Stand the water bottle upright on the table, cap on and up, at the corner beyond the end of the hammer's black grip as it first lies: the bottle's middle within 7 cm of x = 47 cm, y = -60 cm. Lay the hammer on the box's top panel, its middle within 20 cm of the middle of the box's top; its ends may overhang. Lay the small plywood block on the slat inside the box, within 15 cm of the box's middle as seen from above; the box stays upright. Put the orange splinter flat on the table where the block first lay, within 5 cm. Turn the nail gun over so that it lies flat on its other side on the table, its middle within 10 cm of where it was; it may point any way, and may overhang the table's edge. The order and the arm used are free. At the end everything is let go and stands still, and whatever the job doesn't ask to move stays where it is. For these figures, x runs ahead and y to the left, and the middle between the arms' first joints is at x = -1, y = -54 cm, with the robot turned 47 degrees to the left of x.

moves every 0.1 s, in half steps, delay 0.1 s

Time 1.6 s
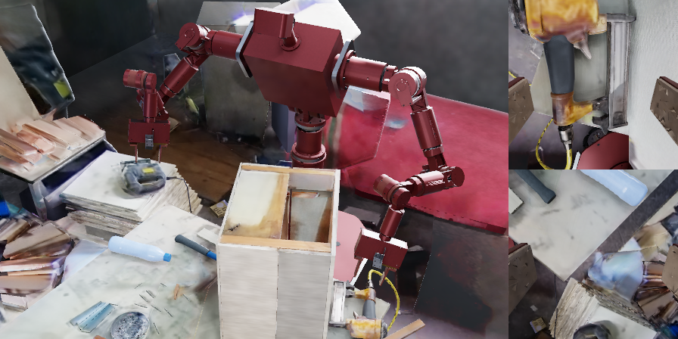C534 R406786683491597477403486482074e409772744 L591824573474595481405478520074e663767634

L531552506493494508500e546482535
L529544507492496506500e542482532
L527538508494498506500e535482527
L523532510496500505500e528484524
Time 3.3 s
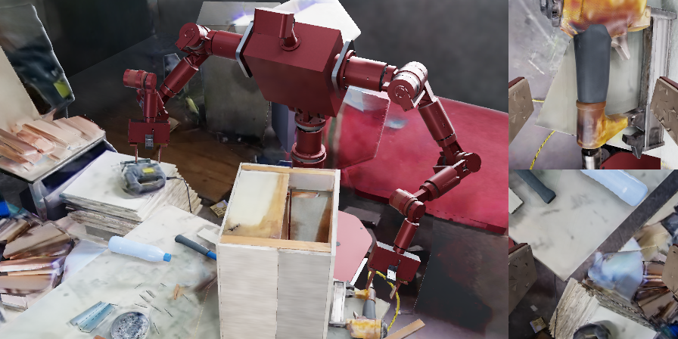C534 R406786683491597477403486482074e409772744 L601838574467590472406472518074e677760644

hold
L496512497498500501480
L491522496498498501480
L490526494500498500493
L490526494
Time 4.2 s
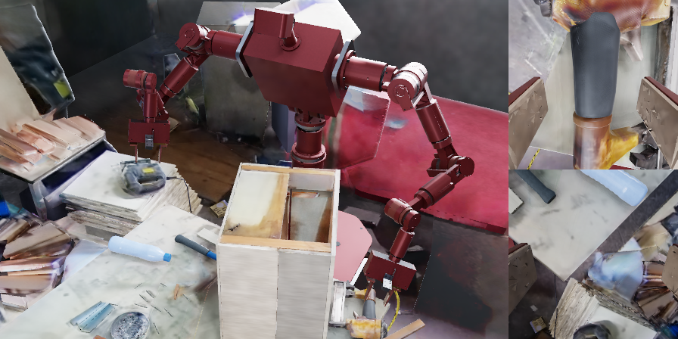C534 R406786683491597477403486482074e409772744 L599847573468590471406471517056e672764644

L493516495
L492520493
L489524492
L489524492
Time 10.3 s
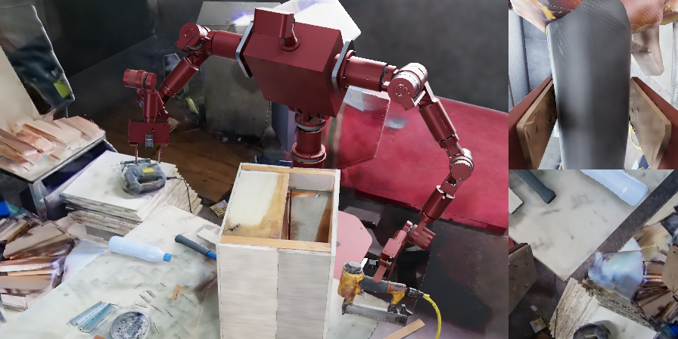C534 R406786683491597477403486482074e409772744 L596829572449506414494599510040e669763638

L495498498484504504490
L497498499486504503490
L497498499486504503490
L497498499488504502490
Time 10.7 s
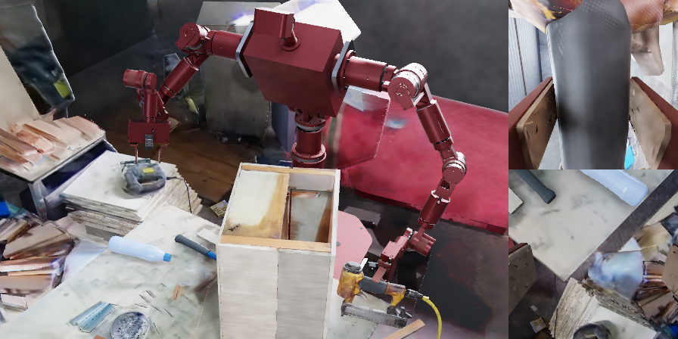C534 R406786683491597477403486482074e409772744 L596830572447497415493600501040e664767639

L496496500493502504490
L497496499
L497494499
L500494500
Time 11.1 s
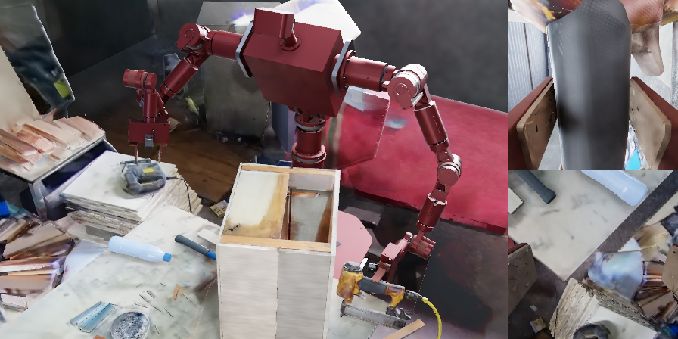C534 R406786683491597477403486482074e409772744 L595830572446493416491600497040e661769639

L500496500
hold
hold
hold
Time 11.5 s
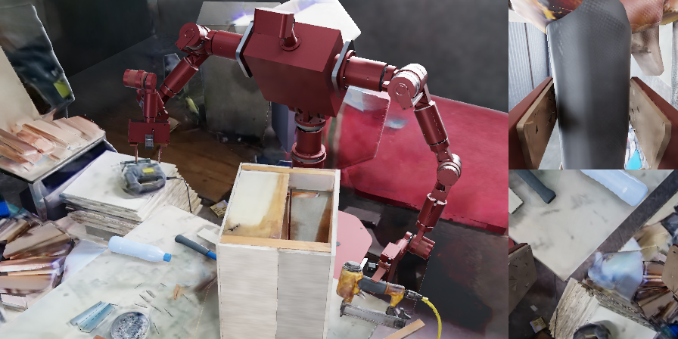C534 R406786683491597477403486482074e409772744 L595830572446492416491600497040e661769639

hold
L500502500
hold
L500504500
L500506500
L500506500
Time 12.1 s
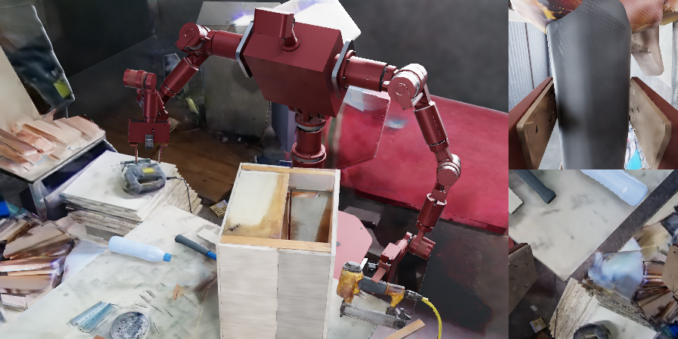C534 R406786683491597477403486482074e409772744 L596830572446492416491600497040e660769639

L500504500
L499504498
L499506498
L500506500
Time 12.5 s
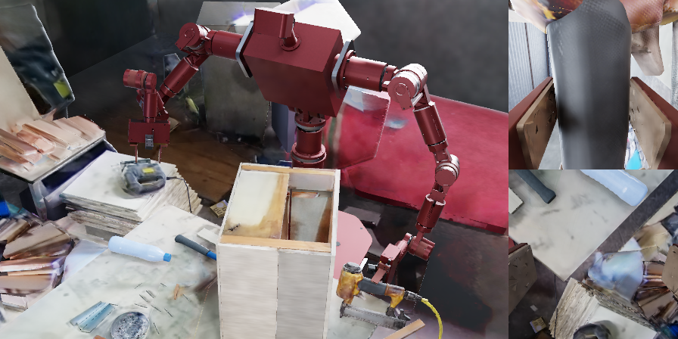C534 R406786683491597477403486482074e409772744 L595831572446492416491600497040e659770640

L502506499
L502506499
L500504500
L500504500
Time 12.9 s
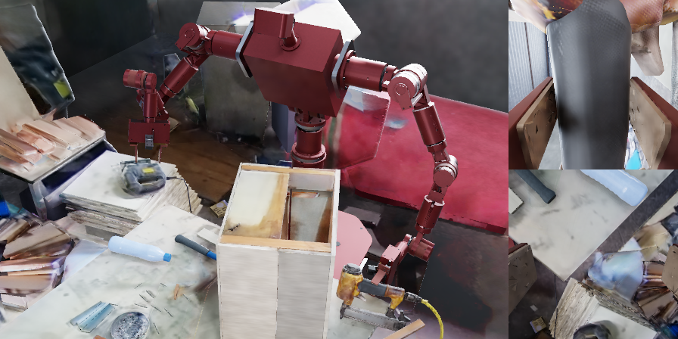C534 R406786683491597477403486482074e409772744 L596832572446492416491600497040e658771640

L500506500
L500506500
L500500500
hold
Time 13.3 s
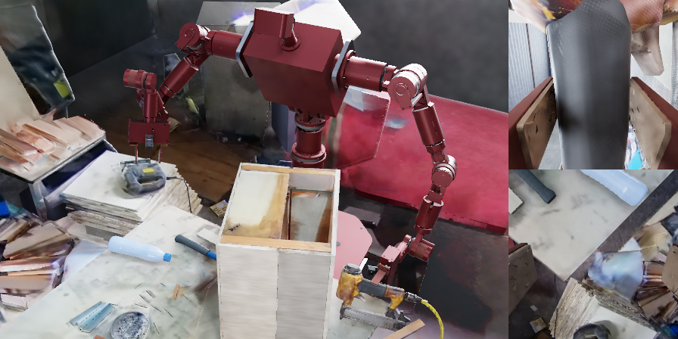C534 R406786683491597477403486482074e409772744 L595833572446491416491600496040e657771640

hold
hold
hold
L500502500500500500514
hold
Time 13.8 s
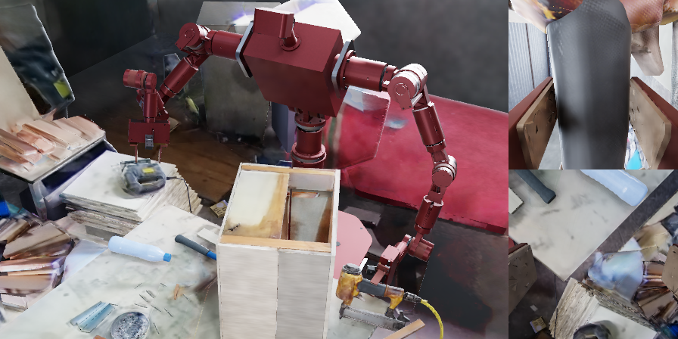C534 R406786683491597477403486482074e409772744 L595832572446491416490599496042e657771640

hold
L502502499499500498487
L500500500500500500487
L500500500500500500493
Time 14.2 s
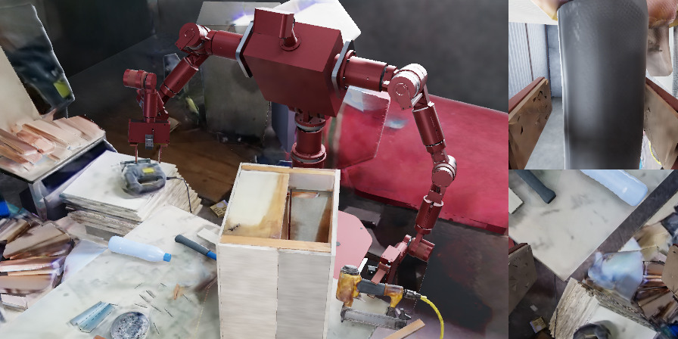C534 R406786683491597477403486482074e409772744 L595833572446492416491600496051e657771640

hold
hold
hold
L501504511504502498508
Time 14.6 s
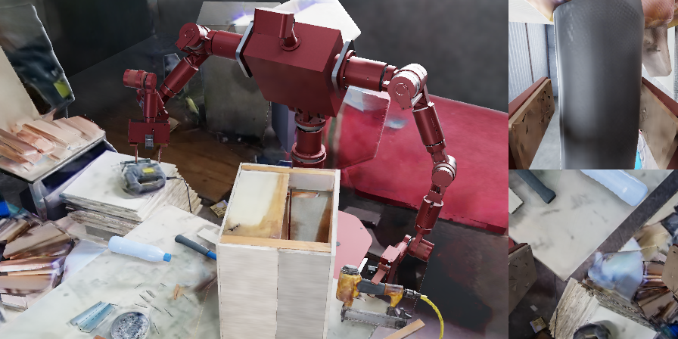C534 R406786683491597477403486482074e409772744 L595833572446492416491600496047e657771640

L503510519507504496500
L505514522509504495500
L505516522509502495500
L504520512512502496514
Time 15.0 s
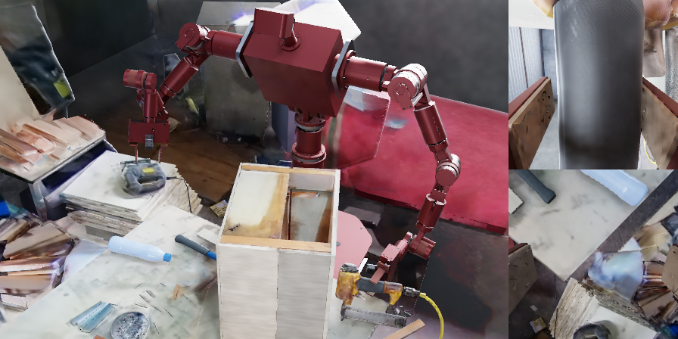C534 R406786683491597477403486482074e409772744 L595834575444496417493600500047e660769640

L501522502512504496500
L500524496512504493491
L499524494512502493487
L498524492512502493494
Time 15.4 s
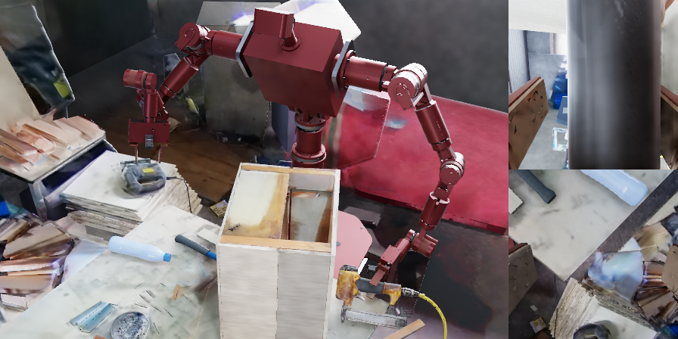C534 R406786683491597477403486482074e409772744 L596839576442506419497599510054e663768639

L498526492514502493500
L497528490517502493500
L497528490519502492500
L499520494513502495500
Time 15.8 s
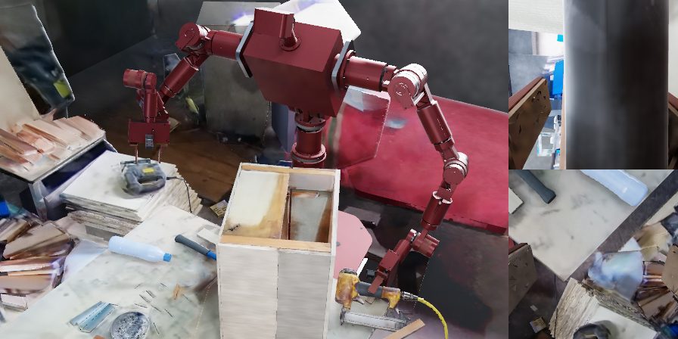C534 R406786683491597477403486482074e409772744 L595844575441517421501598520052e664766637

L499518494513502495500
L499526494517502493500
L499524494512502493500
L504514498520502496504
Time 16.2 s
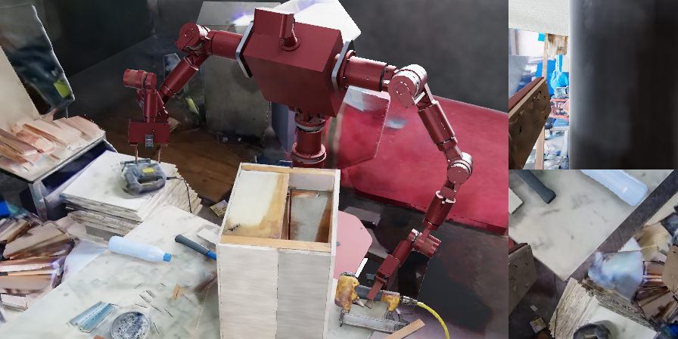C534 R406786683491597477403486482074e409772744 L595850573441529425507595532052e667762633

L504506503531502499500
L506504503533502498500
L506502506533502498500
L507502517529502498504
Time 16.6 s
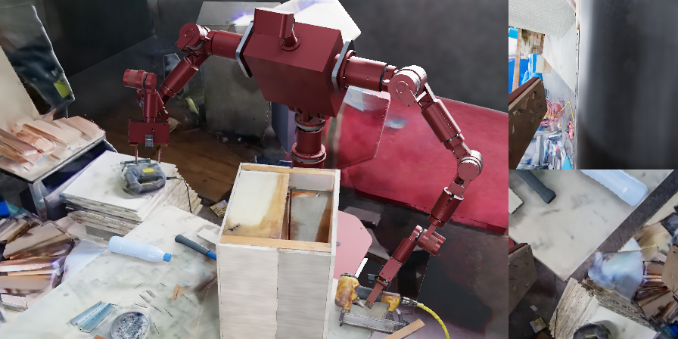C534 R406786683491597477403486482074e409772744 L595852575440546434508585551057e673756629

L508502523523502497500
L507504521517502498500
L507502521511502499500
L506500524
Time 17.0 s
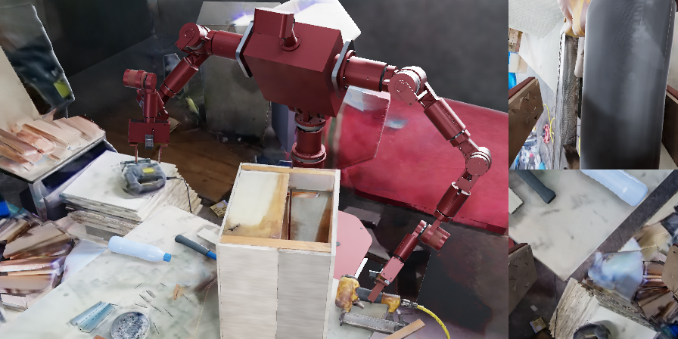C534 R406786683491597477403486482074e409772744 L596852578440555442510577563062e677750626

L506500528504500498500
L507504530
L508504528504500500500
L509474534506500499500
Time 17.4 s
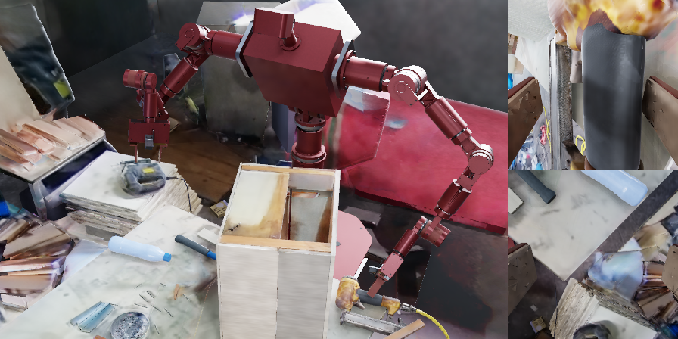C534 R406786683491597477403486482074e409772744 L597851583440557443510575565062e679748628

L510448545505500497500
L512438536514500497500
L510434528522500495500
L509430520526500493500
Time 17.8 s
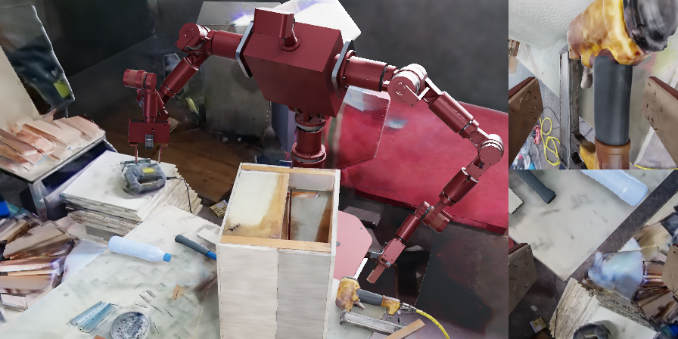C534 R406786683491597477403486482074e409772744 L598840590441561448511570570062e687740629

L507430521528500494500
L507462512516500496500
L504492503
hold
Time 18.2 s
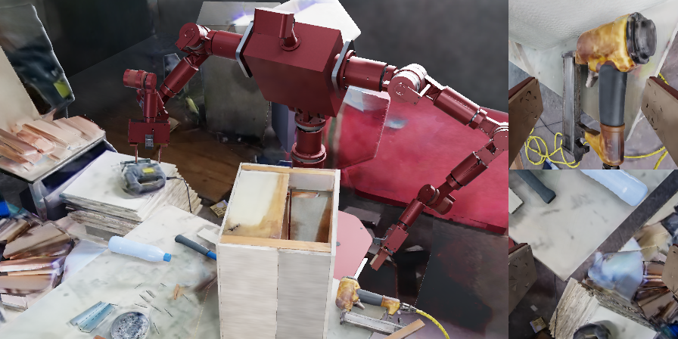C534 R406786683491597477403486482074e409772744 L599829593443570457513560579062e692728628

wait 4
R503504496499496498500e501500502
R512516489500488496500e504504507
R526532481500476491500e510508515
R541548476500464487500e515510524
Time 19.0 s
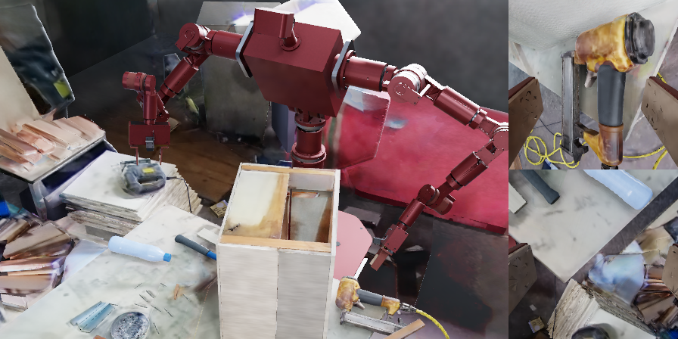C534 R407788682493597477403488479074e410772745 L599829594443570457513559580062e692728628

R556562473497456481500e517512532
R566572472492454477500e521514539
R577578475488454473500e526514545
R584582478485458472500e527514547
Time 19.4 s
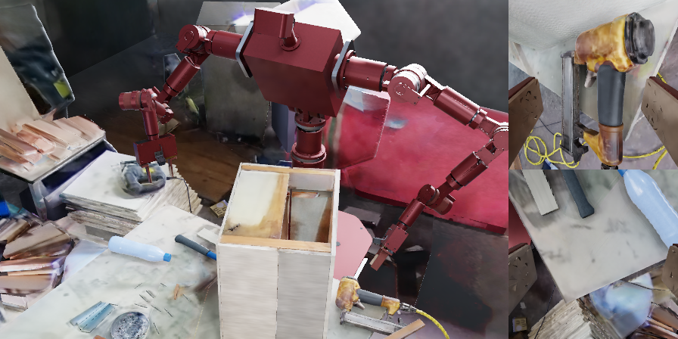C534 R420802675516595474416500446074e414775752 L599829594443570457513559580062e692728628

R586582484482464471500e527512547
R582582488480470470500e528510549
R574582495479478473500e528508549
R562580501479486477500e527506547
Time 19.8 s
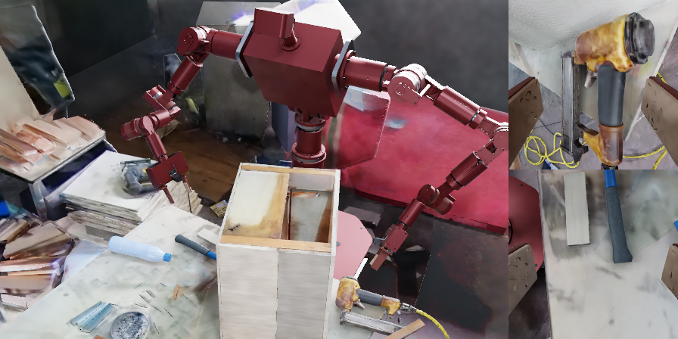C534 R437820671543585468434505425074e419777762 L599829594443570457513559580062e692728628

R548576506481492481500e524502546
R537574510484498486500e522502541
R525568514488502490500e521500536
R516558517492504493500e516500530
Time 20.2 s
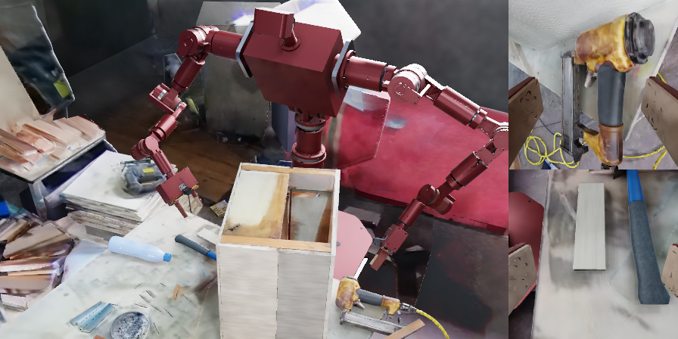C534 R447836672554574460439502420074e424778771 L599829594443570457513559580062e692728628

R508542516494504497500e512498523
R506526511e508498516
R502510504e503500505
hold
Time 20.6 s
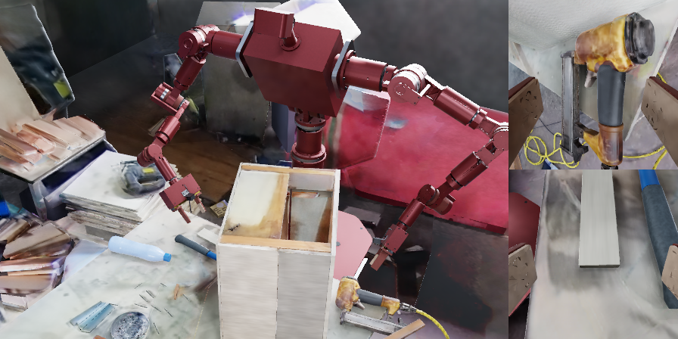C534 R448843675555571456438500421074e427778775 L599829594443570457513559580062e692728628

hold
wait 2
R506508494
R513518491
R515522490
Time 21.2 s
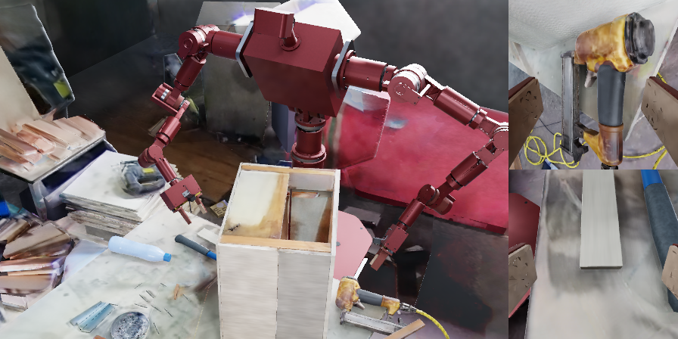C534 R450845675556571456438501422074e427778774 L599829594443570457513559580062e692728628

R514522488
R514522488
R514522488
R509514491
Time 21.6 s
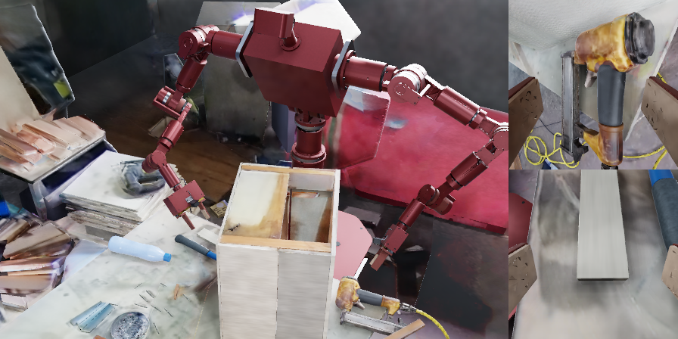C534 R452849672556571456438501422074e430780771 L599829594443570457513559580062e692728628

R509514491500498500500
R512520489
R516520487
R516520487
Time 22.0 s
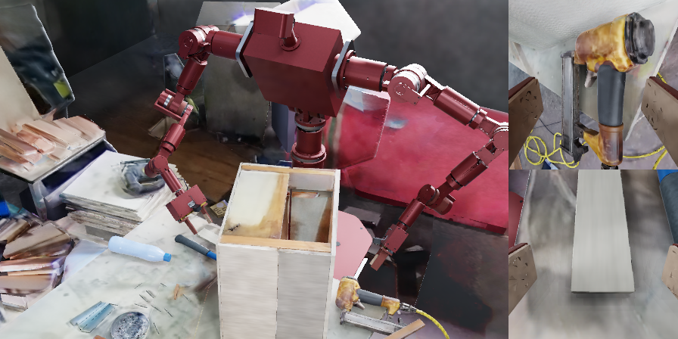C534 R454853670556571457439501421074e431781769 L599829594443570457513559580062e692728628

R514522488
R514522488500498500500
R510514493
R504504495500500500460
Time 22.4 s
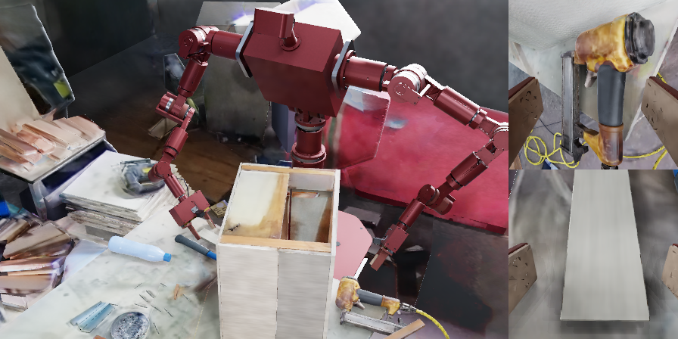C534 R458858668556571457439501421074e433782765 L599829594443570457513559580062e692728628

R502500499500500500460
R500500500500500500460
R500500500500500500460
R500500500500500500460
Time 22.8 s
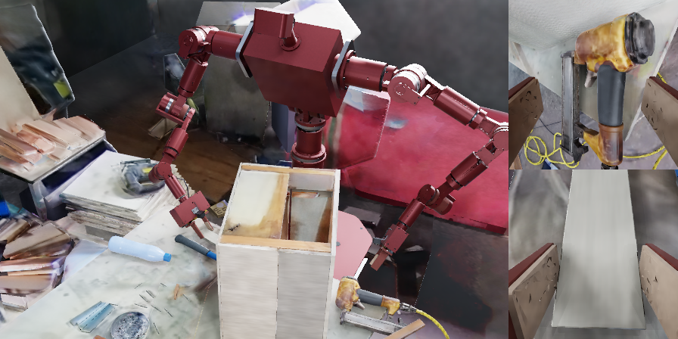C534 R458858667556571457439501421044e434782764 L599829594443570457513559580062e692728628

R500500500500500500460
R499488498
R499476498
R499472498
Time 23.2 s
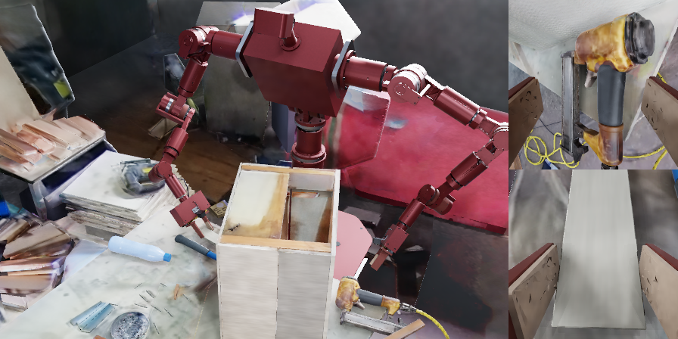C534 R459856667557570457440500420044e434782765 L599829594443570457513559580062e692728628

R499472498497502499490
R499472498
R499474498
R499472498
